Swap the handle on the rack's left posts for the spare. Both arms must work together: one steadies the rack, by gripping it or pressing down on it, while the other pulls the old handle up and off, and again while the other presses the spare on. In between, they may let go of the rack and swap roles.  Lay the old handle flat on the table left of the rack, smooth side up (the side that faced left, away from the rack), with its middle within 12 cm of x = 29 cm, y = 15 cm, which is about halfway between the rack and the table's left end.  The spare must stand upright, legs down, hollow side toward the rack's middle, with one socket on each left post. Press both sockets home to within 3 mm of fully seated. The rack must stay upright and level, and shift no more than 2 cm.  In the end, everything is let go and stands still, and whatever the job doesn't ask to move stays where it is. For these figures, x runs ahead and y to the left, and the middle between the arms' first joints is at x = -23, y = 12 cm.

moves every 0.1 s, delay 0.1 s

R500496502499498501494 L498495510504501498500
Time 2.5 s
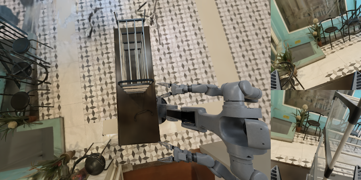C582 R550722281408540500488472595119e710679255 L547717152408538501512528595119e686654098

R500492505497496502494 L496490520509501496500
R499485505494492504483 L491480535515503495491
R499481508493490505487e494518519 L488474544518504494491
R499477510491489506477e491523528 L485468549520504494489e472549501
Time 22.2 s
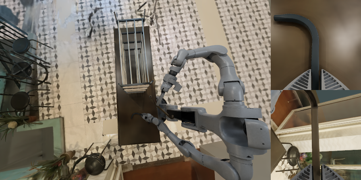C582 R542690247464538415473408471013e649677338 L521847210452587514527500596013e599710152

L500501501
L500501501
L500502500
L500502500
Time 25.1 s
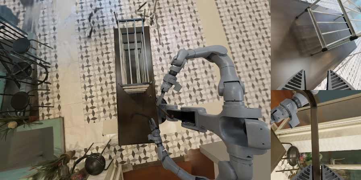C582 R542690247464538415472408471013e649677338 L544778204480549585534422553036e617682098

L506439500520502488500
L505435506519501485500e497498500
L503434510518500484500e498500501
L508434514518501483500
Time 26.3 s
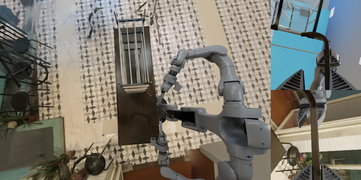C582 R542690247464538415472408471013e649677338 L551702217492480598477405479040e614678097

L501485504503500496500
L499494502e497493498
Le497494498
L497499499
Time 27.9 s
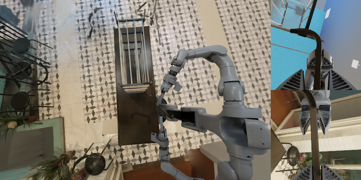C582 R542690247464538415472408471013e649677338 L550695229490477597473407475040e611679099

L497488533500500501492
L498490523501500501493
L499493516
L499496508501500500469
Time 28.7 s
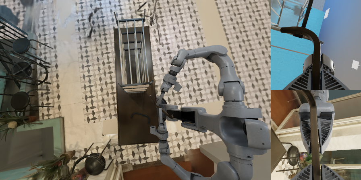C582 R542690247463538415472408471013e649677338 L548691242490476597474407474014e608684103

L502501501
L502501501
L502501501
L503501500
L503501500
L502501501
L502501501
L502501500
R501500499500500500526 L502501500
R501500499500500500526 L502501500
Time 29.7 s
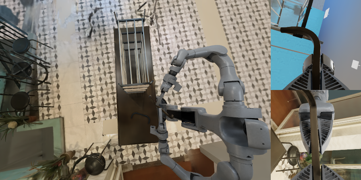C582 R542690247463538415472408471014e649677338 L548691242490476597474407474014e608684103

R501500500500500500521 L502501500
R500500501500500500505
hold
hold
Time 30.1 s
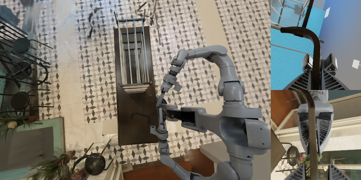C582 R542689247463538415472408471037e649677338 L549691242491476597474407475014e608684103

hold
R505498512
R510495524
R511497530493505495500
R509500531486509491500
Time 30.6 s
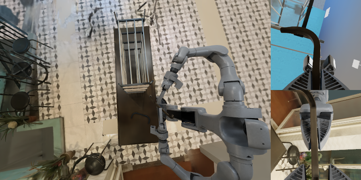C582 R543688253463537415472408473037e651678337 L549691242491476597474407475014e608684103

R508503530483511488500 L495489503498496501490
R506503528482512488500 L491479506497493502490
R505505527482513488500 L484464509494489503490
R504505528482513487500 L479455512492486504490
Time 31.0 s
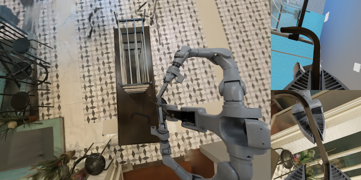C582 R546687265455523414456410499037e663681334 L546685244485479597477406476014e610681100

R504505528482513487500 L477449515491484505490
R504506528482512487500 L476450517491483505490e502501500
R504505528482512488500 L471452523492483504490e488521516
R504506528482513487500 L468454529494483503490
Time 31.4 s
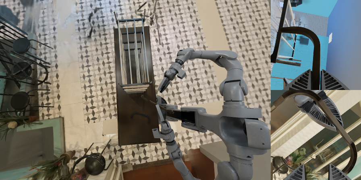C582 R547687276443511418444422529037e674682329 L535666250464491593488402486014e609677099

R504506527482512487500 L464454535495483503490
R504504527482512487500 L461454537496483503490
R501504525482510486500 L461455540496484503490
R498504524481509485500e514493494 L461456542497485502490
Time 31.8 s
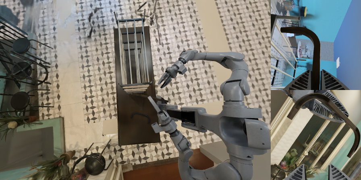C582 R547688287432502427439444556037e684679325 L520656263442500582492400495014e590686119

R494504521482506485500e506493500 L463460540497486502490e447477583
R492502519482503485500 L467464538497487502490e458468576
R491502515484501486500 L475478535498490501490
R490504512485500486500 L480489532498492501490
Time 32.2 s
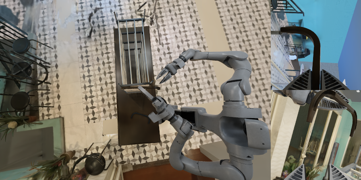C582 R544687295426499433435473571037e687676325 L504645278427504568495400500014e570679148

R491503509488500489500 L487504527498494500490
R493503507490500491500 L492511522499496500490
R496502504493500493500 L495511515e498493515
R497502502495499495500e497504500 L497507510e497492508
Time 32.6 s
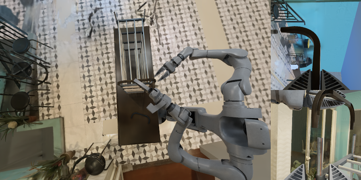C582 R540687300425499433434494575037e684674328 L499648288422506562495400503014e566674162

R499502500497499497500e498506499 L497501504
L499500501
hold
hold
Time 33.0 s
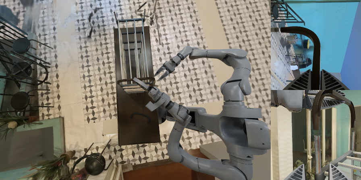C582 R540688300426500433433498574037e683674328 L498649290422505562495400503014e565673163

hold
hold
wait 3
R491500492 L500501500500499501490
R482499483 L501502500501500501490
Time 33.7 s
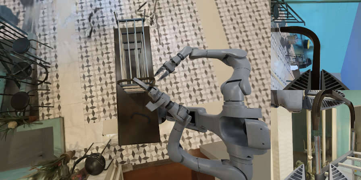C582 R540688299426500433433499574037e683675329 L498649290422505562495400503014e565673163

R476499479501500501492 L500501499
R476500479501500501493 L500504499
R481500483502499501492 L500503500501500500490e498497498
R487501487 L501503500e498495497
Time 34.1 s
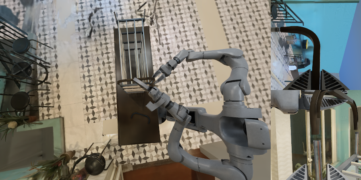C582 R531687292425498433433501575029e679676330 L498650290422504562496400501014e565673163

R494503494502500500472
R498504497502500500474
R500505499502500499490
R500505499502500499490
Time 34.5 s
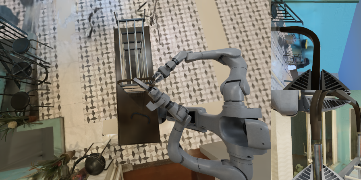C582 R529686290426498433433500574010e676676331 L498650289422503562496400501014e565672163

R500505499502500500490
R501505499
R501505499
R500504500
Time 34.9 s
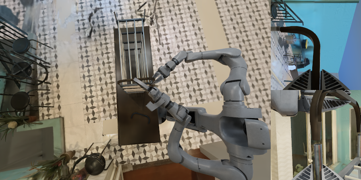C582 R529686290426498433433500574010e676676331 L498650289422504562496400501014e565673163

R500504500
R500504500
R500504500
R500504500
R501504500
R501504500 L499502500
R500504499 L499504499500501501490
R500504499 L499506499
R500504500 L500506500
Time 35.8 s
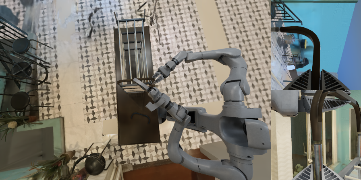C582 R529686290426498433433500574010e676676331 L498650289422502562497400500014e565673162

R500504500 L500503500
R501504500 L501502501
R501504500 L501502501
R500504499
R500504499
R500504500
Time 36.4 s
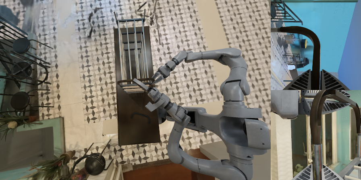C582 R529686290426498433433500574010e676676331 L498651289422503562497400501014e565674161

R500504500
R501504500
R501504500
R500504499 L500501500
R500504499 L500503500
R500504500 L500504500
R500504500 L500506500
R501504500 L500507500
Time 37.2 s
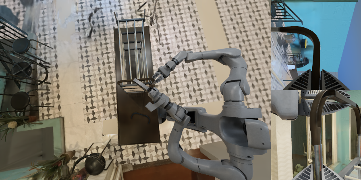C582 R529686290426498433433500574010e676676331 L498652289422502563497400500014e566674161

R501504500 L500509500
R500504499 L500510500
R500504499 L500512500
R500504500 L499513500
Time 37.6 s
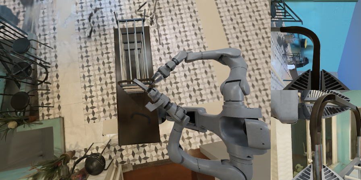C582 R529686290426498433433500574010e676676331 L498654289422502563497400500014e567676161

R500504500 L499513500
R500504500 L500513500499500499490
R501504500 L500513500
R501504500 L499512500498500498490
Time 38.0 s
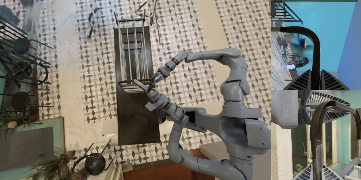C582 R529686290426498433433500574010e676676331 L498657289422502563498400500014e567678160

R500504499 L499513500498500497490
R500504499 L500515500498500497490
R500504500 L500516501498500498490
R500504500 L500517501498500498490
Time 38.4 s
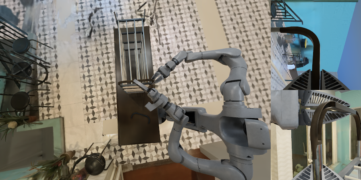C582 R529686290426498433433500574010e676676331 L498657289422502563497400500014e568678160

R500504500 L500516501498500498490
R501504500 L500516501498500497490
R501504500 L500516501497500497490
R500504499 L501516501497500497490
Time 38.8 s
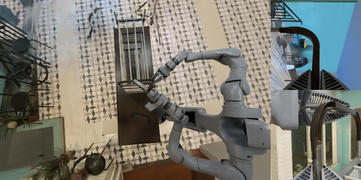C582 R529686290426498433433500574010e676676331 L498657289422501563498400499014e568678160

R500504499 L501516501497500497490
R500504500 L500516501498500497490
R500504500 L500516501498500497490
R500504500 L501516501498500497490
R501504500 L501518501497500497490
R501504500 L500520501497501496490
R500504499 L500500500500500500490
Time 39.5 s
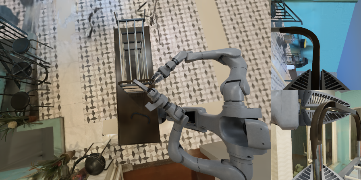C582 R529686290426498433433500574010e676676331 L498657289422502562498400499014e568678160

R500504500
R500504500 L500503500
R500504500 L500503500
R501504500 L500503500
R501504500 L500503500
R500504499 L500503500
R500504499 L500506500499500499490
R500504500 L500510500499500498490
R500504500 L500512500498500497490
R500504500 L500514500498500496490
R501504500 L500516500498500496490
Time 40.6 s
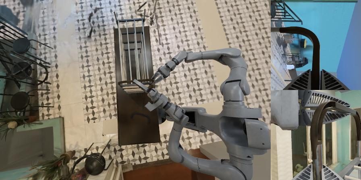C582 R529686290426498433433500574010e676676331 L498657289422502562497400499014e568678160

R501504500 L500517500498500496490
R500504499 L500519500497500495490
R500504499 L500521500497500495490
R500504500 L500521500497500495490
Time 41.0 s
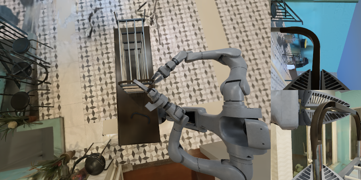C582 R529686290426498433433500574010e676676331 L498657289422502562497400499014e568678160

R500504500 L500521501497500495490
R500504500 L500521501497500495490
R501504500 L500521500497500496490
R501504500 L500521500497501496490
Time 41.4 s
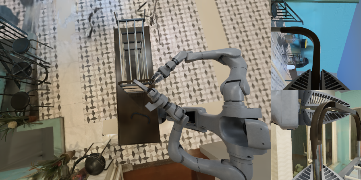C582 R529686290426498433433500574010e676676331 L498657289422502562496400499014e568678160

R500504500 L500521501497501496490
R500504499 L500521501497500496490
R500504500 L500521501497500495490
R500504500 L500521501497500496490
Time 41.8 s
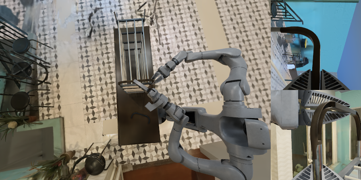C582 R529686290426498433433500574010e676676331 L498657289422502562496400499014e568678160

R501504500 L500521500497500496490
R501504500 L500521500497500496490
R500504500502500499530 L500511501498500498529
R500504499502500499530 L500502501499500501529
R501504499501500500524 L500502500499500500522
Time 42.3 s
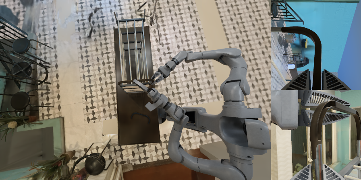C582 R529687290426499433433500574025e676676331 L498659289422503563496400500029e568678160

R501501500501499500505 L499498499
R507499506 L506498490
R514498511 L513498481
R521502518 L519499471
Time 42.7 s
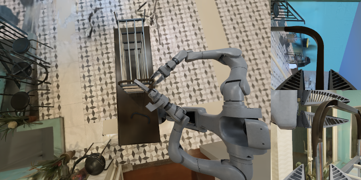C582 R531687291426500433433499574039e677676331 L500659287422504563496400500041e568679158

R525502521 L522500466
R523501520 L520501468
R518499517 L516501473e506508479
R512497512 L511501481e506507485
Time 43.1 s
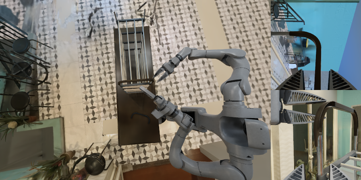C582 R539689298427501432432498573039e682675329 L509658276422503563496400500041e569680150

R509496509 L507502487
R505495506 L503501493
R501495504 L501501497
R500494502
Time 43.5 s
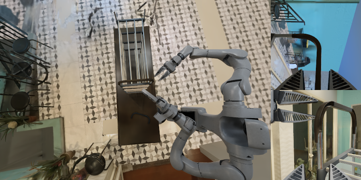C582 R542690301426502432432498574039e684675328 L512658272422504563496400500041e571681147

R500494501
R500494501
R500494501
R500495501
R500496501
